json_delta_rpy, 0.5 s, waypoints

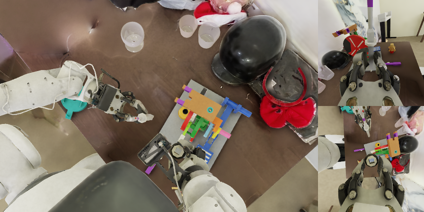R 272 -4 344, 20 51 -83, 98 -3 22, 37. L 287 143 181, 28 -96 8, -93 -29 -23, 14. Camera 203 -3 1264, 13 12 -98, 69 -72 0

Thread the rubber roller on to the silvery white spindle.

{"right": {"position": {"x": -10.5, "y": 58.8, "z": 12.2}, "rotation": {"roll": -1.5, "pitch": -1.1, "yaw": 1.7}, "grip": 0.00}, "left": {"position": {"x": -0.1, "y": -0.2, "z": -0.1}, "grip": 0.00}}
